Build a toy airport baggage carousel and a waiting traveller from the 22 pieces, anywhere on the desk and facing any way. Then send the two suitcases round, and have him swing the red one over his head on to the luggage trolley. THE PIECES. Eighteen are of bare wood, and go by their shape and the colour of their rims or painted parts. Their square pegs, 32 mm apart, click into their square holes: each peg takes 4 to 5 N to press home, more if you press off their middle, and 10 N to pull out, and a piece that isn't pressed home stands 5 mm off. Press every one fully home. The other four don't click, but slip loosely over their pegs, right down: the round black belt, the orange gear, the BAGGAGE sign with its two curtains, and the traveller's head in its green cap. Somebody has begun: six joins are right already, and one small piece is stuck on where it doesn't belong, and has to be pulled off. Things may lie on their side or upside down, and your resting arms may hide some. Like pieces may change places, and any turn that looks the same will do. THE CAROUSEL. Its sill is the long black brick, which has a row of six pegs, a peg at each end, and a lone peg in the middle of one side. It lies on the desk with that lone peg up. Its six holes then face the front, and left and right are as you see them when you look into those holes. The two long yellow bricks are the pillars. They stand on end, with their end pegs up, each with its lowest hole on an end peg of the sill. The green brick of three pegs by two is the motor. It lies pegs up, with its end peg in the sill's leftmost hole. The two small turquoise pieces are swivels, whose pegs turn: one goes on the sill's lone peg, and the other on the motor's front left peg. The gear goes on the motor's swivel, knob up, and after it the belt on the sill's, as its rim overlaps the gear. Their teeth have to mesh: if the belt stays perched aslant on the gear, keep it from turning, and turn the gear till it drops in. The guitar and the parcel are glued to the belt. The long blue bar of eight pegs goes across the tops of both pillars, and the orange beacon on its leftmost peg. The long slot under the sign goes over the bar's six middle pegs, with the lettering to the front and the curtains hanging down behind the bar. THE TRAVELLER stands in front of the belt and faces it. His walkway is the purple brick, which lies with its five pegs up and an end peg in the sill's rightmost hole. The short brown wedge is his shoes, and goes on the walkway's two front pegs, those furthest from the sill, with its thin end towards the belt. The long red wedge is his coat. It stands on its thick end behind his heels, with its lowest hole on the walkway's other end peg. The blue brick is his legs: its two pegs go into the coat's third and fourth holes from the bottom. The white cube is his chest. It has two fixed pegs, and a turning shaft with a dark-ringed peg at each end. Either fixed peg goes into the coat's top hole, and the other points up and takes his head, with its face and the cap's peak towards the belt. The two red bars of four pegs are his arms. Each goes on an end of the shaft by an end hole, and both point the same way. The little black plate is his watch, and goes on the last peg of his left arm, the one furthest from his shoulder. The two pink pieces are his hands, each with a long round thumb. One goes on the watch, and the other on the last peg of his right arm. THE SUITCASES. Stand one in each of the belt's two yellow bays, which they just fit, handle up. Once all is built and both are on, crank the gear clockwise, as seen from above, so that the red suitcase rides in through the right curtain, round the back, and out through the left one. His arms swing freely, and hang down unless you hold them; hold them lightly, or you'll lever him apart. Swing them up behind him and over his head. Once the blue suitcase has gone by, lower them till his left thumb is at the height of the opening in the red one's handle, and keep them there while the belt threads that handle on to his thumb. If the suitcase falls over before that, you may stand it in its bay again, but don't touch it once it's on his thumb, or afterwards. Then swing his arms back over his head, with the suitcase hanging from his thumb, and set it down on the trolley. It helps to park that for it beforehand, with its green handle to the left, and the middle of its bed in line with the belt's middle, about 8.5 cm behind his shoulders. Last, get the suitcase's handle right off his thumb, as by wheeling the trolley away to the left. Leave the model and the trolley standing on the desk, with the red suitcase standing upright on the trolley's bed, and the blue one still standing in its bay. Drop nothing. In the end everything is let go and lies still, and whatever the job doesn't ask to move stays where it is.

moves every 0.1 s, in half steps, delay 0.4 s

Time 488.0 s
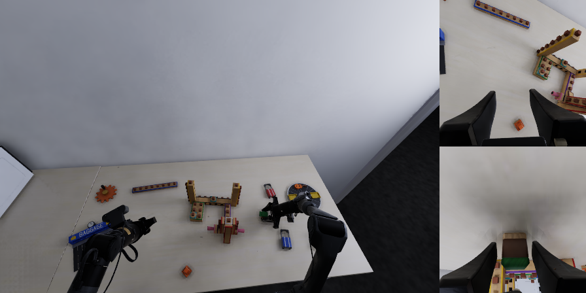C546 R562738354440580511482500402045 L432676315504584554587470539046

R500500500500500500485
R500500500500500500489
R500500500500500500489
R500500500500500500489
R500486500
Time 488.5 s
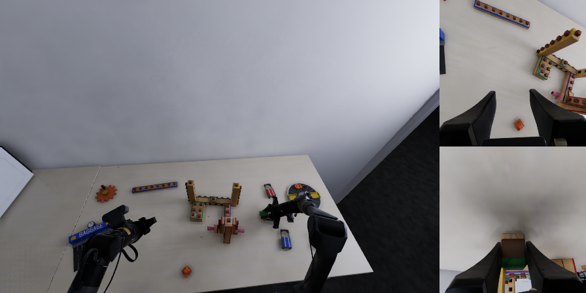C546 R562738354440580511482500402029 L432676315504584554587470539046

R500472500
R496458496501494499490
R492448494506486497490
R483452488511472495490
R481460485516464491490
R479468481517458489490
R479470481519454488490
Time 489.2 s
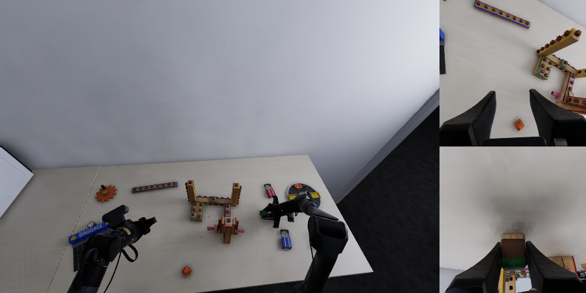C546 R562734353441580511483501401029 L432676315504584554587470539046

R481472480519454488490
R481470480522454488490
R482472481522454488490
R484474480520452489490
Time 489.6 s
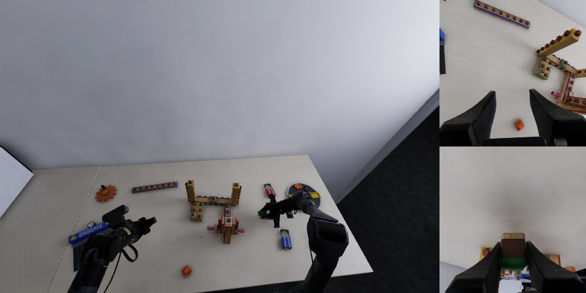C546 R558730351443582506503509400029 L432676315504584554587470539046

R484476477519452488490
R485476476519452488490
R487476477519454488490
R488476476517454489490
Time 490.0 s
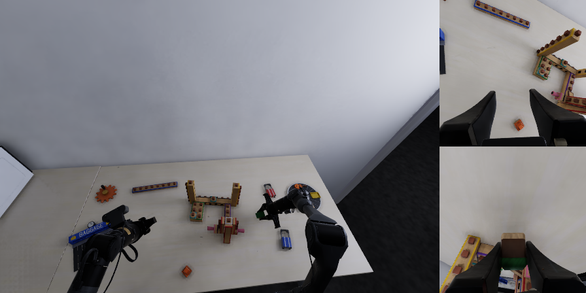C546 R555727348447585502527519406029 L432676315504584554587470539046

R488478476517454489490
R489478474517452489490
R491478476517452489490
R491480476516452488490
